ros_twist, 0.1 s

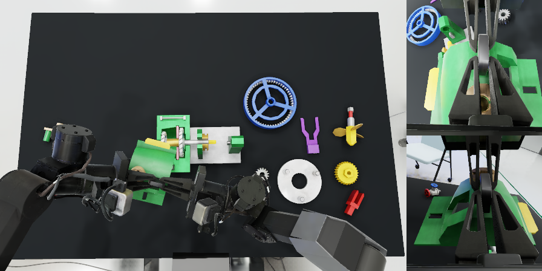R 300 91 258, 23 96 13, 91 -27 33, 9. L 308 120 261, -3 -82 -57, -90 27 -33, 9. Camera 325 3 853, 14 0 -99, 0 -100 0

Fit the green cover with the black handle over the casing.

right_twist: {linear: {x: 0.011, y: -0.012, z: 0.032}, angular: {x: 0.04, y: -0.10, z: -0.03}}
right_gripper: {position: 0.000}
left_twist: {linear: {x: 0.001, y: 0.002, z: -0.012}, angular: {x: 0.00, y: 0.08, z: 0.00}}
left_gripper: {position: 0.021}
